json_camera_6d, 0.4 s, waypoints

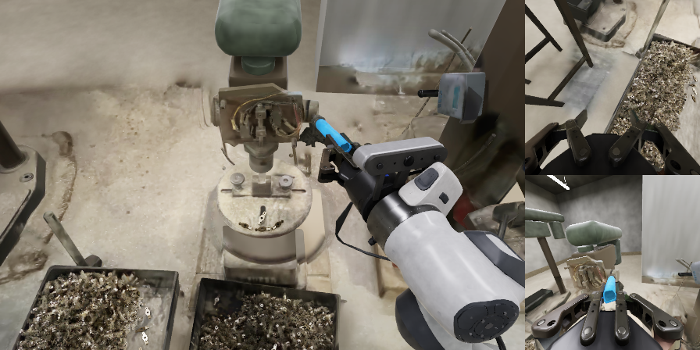R 127 -56 663, -28 -60 75, 96 -14 25, 22. L -628 511 729, -17 26 95, 91 -34 26, 88. Camera 1259, 0 -65 -76
{"right": {"position": [0.127, -0.056, 0.663], "rotation": [0.047, -0.791, -0.610, 0.958, -0.137, 0.251], "gripper": 0.022}, "left": {"position": [-0.628, 0.511, 0.729], "rotation": [-0.386, -0.905, 0.180, 0.906, -0.335, 0.258], "gripper": 0.088}}

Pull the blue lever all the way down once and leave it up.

{"right": {"position": [0.130, -0.084, 0.647], "rotation": [0.096, -0.792, -0.603, 0.953, -0.101, 0.284], "gripper": 0.000}, "left": {"position": [-0.628, 0.511, 0.729], "rotation": [-0.386, -0.905, 0.180, 0.906, -0.335, 0.258], "gripper": 0.088}}
